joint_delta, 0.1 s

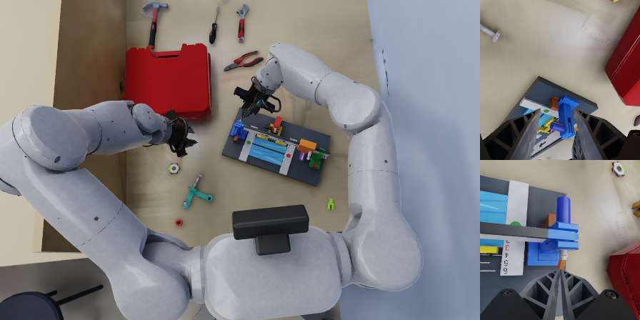R joints -3 -78 -38 -47 26 -47 48, 477 -11 94, -20 45 -87, 40 85 35, 0. L joints -41 -61 85 -108 95 11 21, 395 150 152, 15 -48 -86, 98 20 6, 33. Camera 22 50 1057, 30 -3 -95, -10 -99 0

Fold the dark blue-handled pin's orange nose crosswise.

R497501499495494503493500 L500500500500500500500501
